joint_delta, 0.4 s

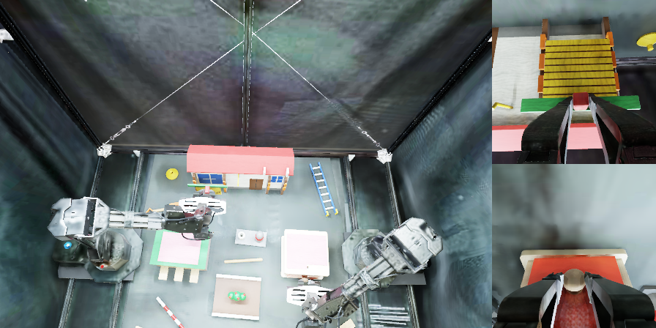R joints 36 3 34 -21 68 -39, -95 -218 66, 41 0 -91, 4 100 2, 20. L joints 6 1 23 47 68 77, 191 128 164, 69 0 -73, 1 100 1, 16. Camera -216 4 1238, 43 -1 -90, 2 -100 2

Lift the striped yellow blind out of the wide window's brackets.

R493505503497498496523 L486504472487541445484
